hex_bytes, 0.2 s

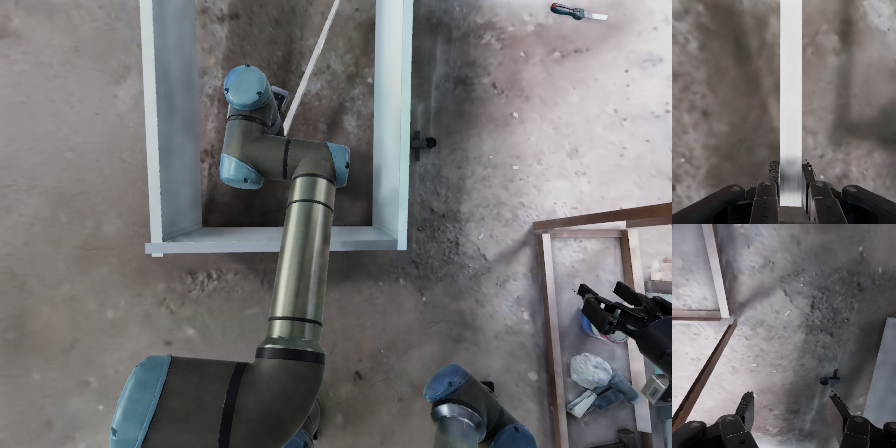R 498 578 -68, 0 88 47, -100 1 -2, 63. L -100 872 259, 5 100 -3, 93 -6 -37, 20. Camera 993, 6 100 8, 100 -6 0

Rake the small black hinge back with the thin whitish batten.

8008008008008008004626719665FA83B84B7B5FF3
